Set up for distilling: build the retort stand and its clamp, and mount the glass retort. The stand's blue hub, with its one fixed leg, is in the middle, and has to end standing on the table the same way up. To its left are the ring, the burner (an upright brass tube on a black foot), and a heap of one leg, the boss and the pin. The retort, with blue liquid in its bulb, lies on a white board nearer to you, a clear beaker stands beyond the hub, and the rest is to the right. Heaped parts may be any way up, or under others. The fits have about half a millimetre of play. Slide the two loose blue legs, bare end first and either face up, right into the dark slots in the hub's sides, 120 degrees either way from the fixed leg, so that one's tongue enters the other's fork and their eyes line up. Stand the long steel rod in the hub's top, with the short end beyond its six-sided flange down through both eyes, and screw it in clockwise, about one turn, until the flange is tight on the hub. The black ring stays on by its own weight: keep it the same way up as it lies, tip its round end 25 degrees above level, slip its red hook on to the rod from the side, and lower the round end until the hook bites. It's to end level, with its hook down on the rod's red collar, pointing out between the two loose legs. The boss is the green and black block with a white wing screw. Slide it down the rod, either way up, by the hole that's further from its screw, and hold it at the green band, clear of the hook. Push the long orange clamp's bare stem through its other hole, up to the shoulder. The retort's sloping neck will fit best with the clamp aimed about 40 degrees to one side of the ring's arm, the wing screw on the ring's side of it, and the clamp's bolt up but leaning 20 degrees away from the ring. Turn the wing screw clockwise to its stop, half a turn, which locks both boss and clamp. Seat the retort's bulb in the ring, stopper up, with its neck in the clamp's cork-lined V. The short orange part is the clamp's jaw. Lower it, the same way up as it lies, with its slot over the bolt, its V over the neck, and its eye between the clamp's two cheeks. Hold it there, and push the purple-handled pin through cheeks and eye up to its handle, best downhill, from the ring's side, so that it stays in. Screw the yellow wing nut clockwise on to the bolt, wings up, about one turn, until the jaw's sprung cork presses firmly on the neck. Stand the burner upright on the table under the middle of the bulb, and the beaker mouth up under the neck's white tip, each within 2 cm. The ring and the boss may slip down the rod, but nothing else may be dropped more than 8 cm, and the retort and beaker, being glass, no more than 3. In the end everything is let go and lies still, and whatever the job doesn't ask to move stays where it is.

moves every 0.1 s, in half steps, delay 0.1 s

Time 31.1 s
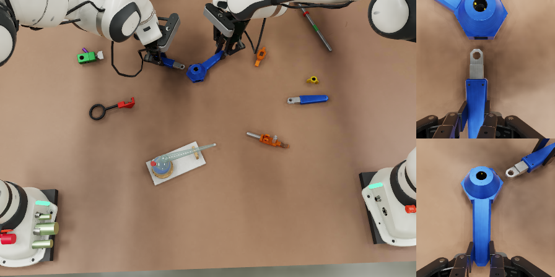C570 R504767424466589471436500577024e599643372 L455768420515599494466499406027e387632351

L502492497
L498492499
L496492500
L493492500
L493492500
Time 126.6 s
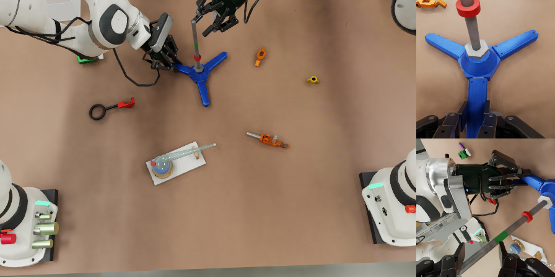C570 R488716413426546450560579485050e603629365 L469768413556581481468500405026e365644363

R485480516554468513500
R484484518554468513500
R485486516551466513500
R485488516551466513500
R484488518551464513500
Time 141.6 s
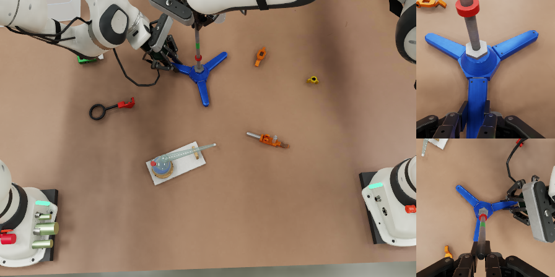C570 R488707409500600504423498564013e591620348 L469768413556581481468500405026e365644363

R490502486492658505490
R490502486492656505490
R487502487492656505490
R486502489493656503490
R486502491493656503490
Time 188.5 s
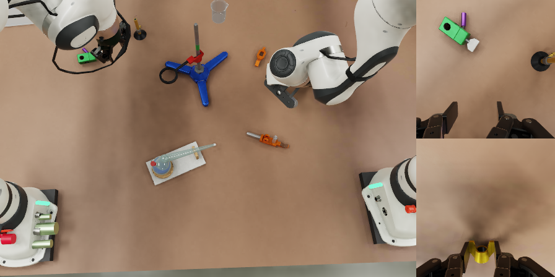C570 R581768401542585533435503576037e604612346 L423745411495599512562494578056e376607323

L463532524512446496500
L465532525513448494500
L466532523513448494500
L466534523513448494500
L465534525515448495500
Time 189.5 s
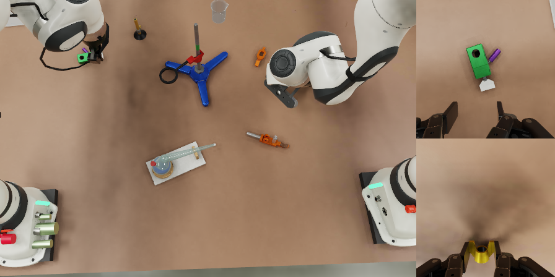C570 R581768401542585533435503576037e604612346 L407753419487597519505482598056e378610329

L494518517509478496500
L496518517509482496500
L498516515509482496500
L498516515509482496500
L496516514508482495500
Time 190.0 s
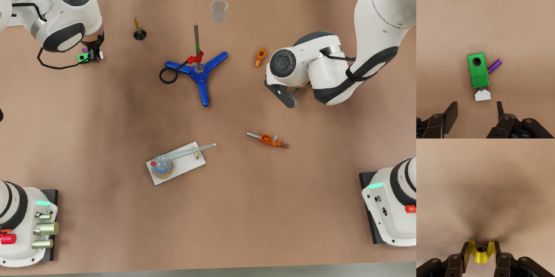C570 R581768401542585533435503576037e604612346 L403755422485597521491477597056e378611330

L498518515508484495500
L499516513507486497500
L502514511507492497500
L508512510506496499500
L510510506
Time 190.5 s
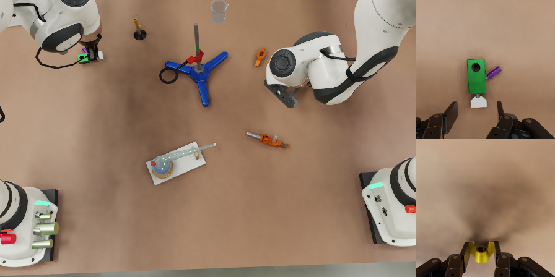C570 R581768401542585533435503576037e604612346 L401756423483596522483475595056e379612331

L513510506
L511508505
L510508506
L508508505
L505506503
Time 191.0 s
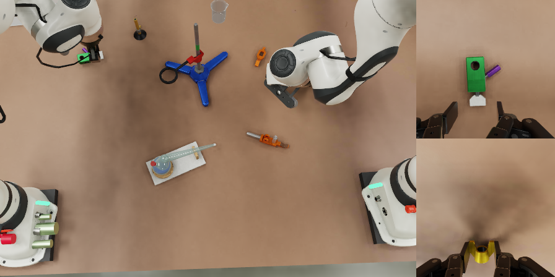C570 R581768401542585533435503576037e604612346 L402756423483596523482474595056e380612332

L503504502
hold
hold
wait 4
R500480500 L486506496496496507500
R500460500 L473512494491490514500
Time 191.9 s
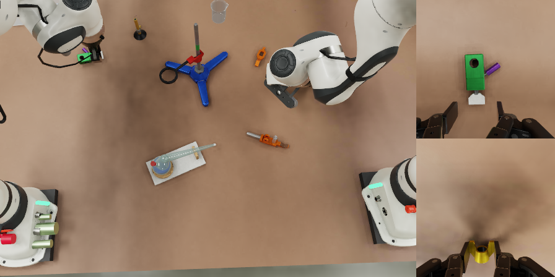C570 R581768401542585533435503576037e604612346 L402757424484596524482473595056e380613333

R502454501490502494490 L461520494489486521500
R504454500480504487490 L457524494486484526500
R506468499466504483490 L468528498489490521500
R503482499457504482490 L480530502491494514500
R500496500452504486490 L487530501495496508500e533522516
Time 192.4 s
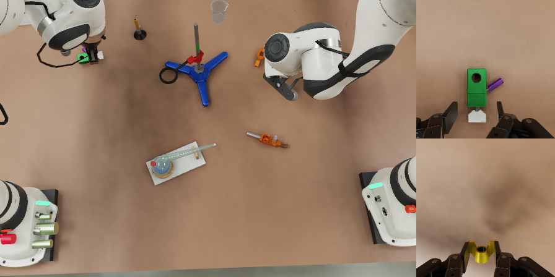C570 R582762401547585525437513576037e606609343 L397760423474595518478476595056e382615335

R497508501447506490490 L486530500496496507500e532520513
R494516501446506496490 L491530499497498505500
R493520503445504501490 L498532499
R492522505460504503490 L501524498
R491522504461504506490 L501518498
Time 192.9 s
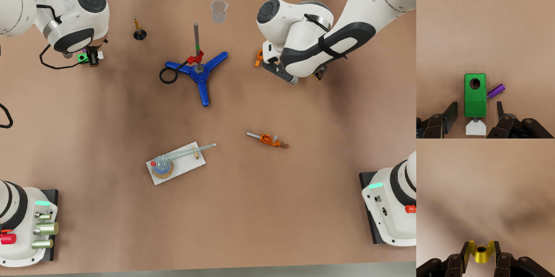C570 R583759400553585494440542568037e607613349 L395765424470594517479476595056e387618337

R490518501457504508490 L503510499
R491514499451504514490 L503506499e519506496
R491514504449504517490 L504504498e520504494
R491514506450504523490 L505504496
R491516506450504527490 L503506495
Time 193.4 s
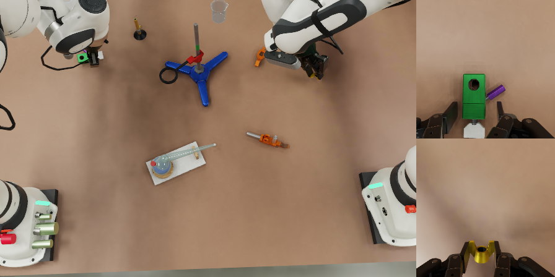C570 R583759399547583470438555555037e609618357 L395766424470594517478476594056e389619337

R490516505452504531490 L499504497497500498460
R491516504455504533490 L496502500498500499460
R491516504458502537490 L497500501498500499460e512502496
R489516502459502538490 L499500502500500500460e513502494
R489514502463504540490 L503500499500500500467
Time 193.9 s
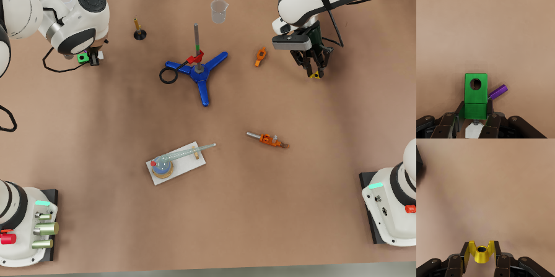C570 R582759399530579446427555540037e616624364 L395767424470594515477478595032e390620337

R489514502463504543490 L504500498500500500470
R491514504467504545490 L502500497500500500470
R491514504468504546490 L498500499500500500470
R491514504472504548490
R491512504473506549490
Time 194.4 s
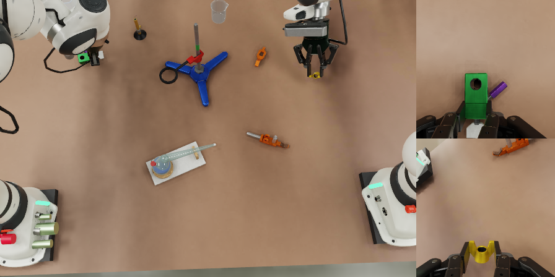C570 R582759398510572431415542531037e624629370 L395767424470594515478477595030e392620337

R491512504476506549490 Le513502494
R492512502478506550490 Le514502492
R492512502481506552490
R492512502483508553490 L502500497
R492518502487506539490 L502500497
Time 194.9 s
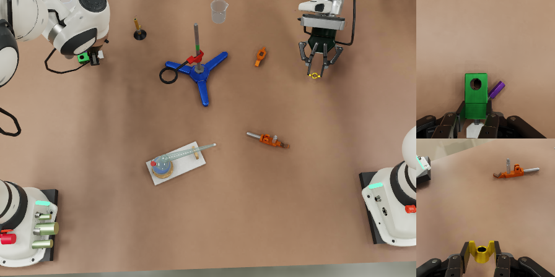C570 R581758399485560422405514529037e635635374 L395767424470594516478477595030e393620336

R494524501490504527490
R493530500493502515490
R491530499494502510490
R493524500496502507490e516536515
R494520501495502504490e516530512
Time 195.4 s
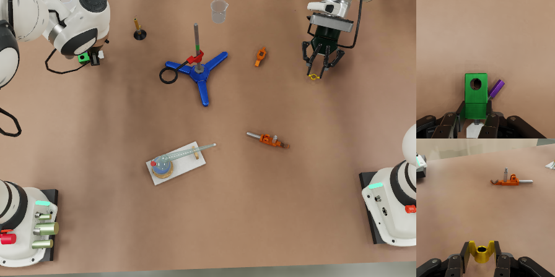C570 R581760399475555420405500530037e640640376 L395767424470594516478477595030e394620336

R499516502
R504518500
R507518500
R507516500
R507516500
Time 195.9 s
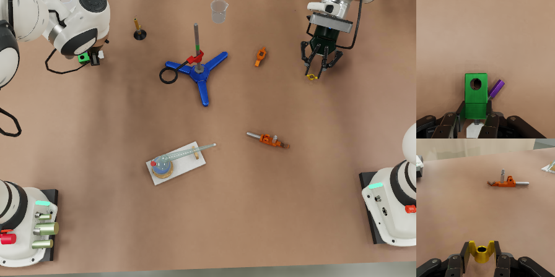C570 R579761399472553420405498531037e642642377 L395767424470594516478477595030e394620336

R507512500
R506508499
R504502500
hold
hold
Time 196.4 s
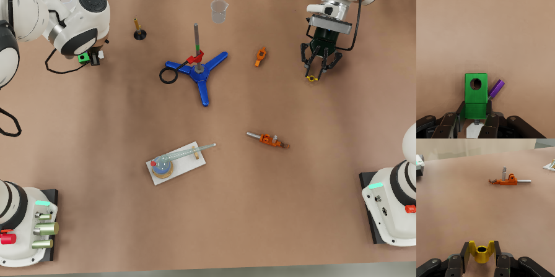C570 R580763399473552419405499531037e643644378 L395767424470594516478477595030e394620336

hold
hold
hold
R499504497504500500490 L499480497
R501512498508500503490 L499458497
R501516498508500503490 L506444499496512500490
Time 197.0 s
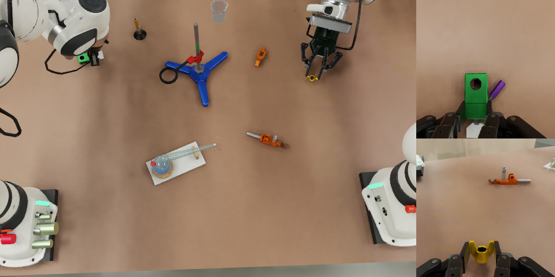C570 R580763399473552419405499531037e643644378 L395767423470594515478477595030e393620335

R500518496507500504490 L512432500493522500490
R499516494505500503490e518502497 L517430499487534501490
R500514493505500503490e521504497 L522434495485542502490
R499512494504500505490 L530438493483546501490
R496512495 L533442493481548500490
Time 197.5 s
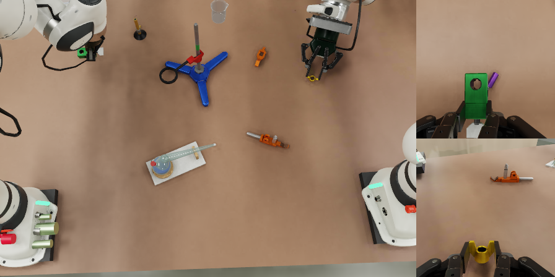C570 R581764400474553420405499530037e643645378 L397760423473595516492481598030e390616332

R493512496 L536440492481550500490
R493510496 L539438494481550500490
R493508496 L542436494484550499490
R498506496 L545434496484550499490
Re518504497 L543436496486552500490
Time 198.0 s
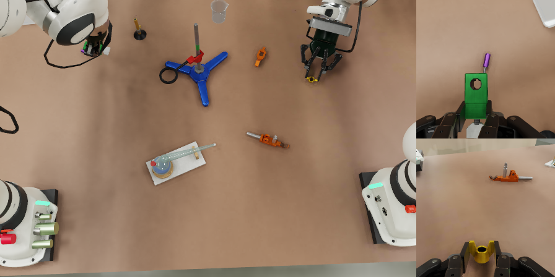C570 R580765399473554420405497531037e645645378 L406751420479597513528493596030e385611327

Re518506497 L539440499486552500490
L535444501486552500490
L534446503486550500490
L533446504488550500490
L535444508488550500490
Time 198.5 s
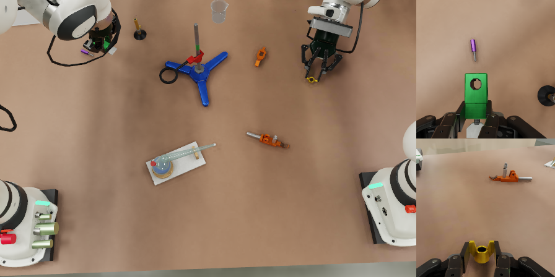C570 R580765399472554421405496531037e647646378 L414744418485598511558500581030e382608324

L535444508488552500490
L535444508488552500490
L535444508489552498490
Re512508500 L535444508491552499490
Re512508500 L535446508491552499490
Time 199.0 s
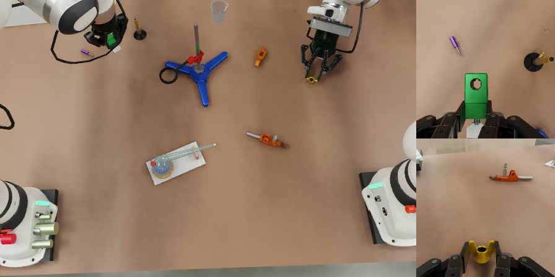C570 R580765399472554421405497531037e647646378 L420739416490599509580503560030e381607321

L536446506491552499490
L536446506492552497490
L535444508492552497490
L533444507492552497490
L533444507494552498490
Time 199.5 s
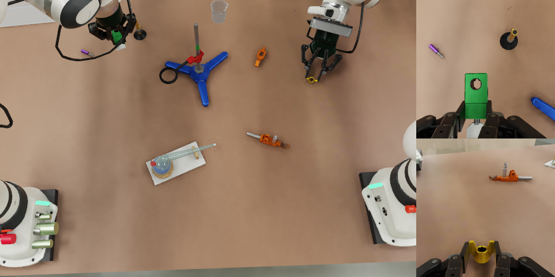C570 R580765399472554421405497531037e649647378 L428732415496600507597503526030e379606319

L535444505495552497490
L536446506495552497490
L535446505495552497490
L533446507495552497490
L533446507496552495490
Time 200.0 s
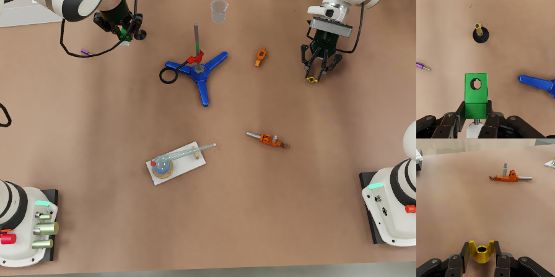C570 R580765399472554421405497531037e649647378 L434726413501600505600500492030e379605318

L535446505496554495490
L535446505498554496490
Re510506499 L535446505498554496490
Re510508499 L535446505498552496490
L535446505499552494490
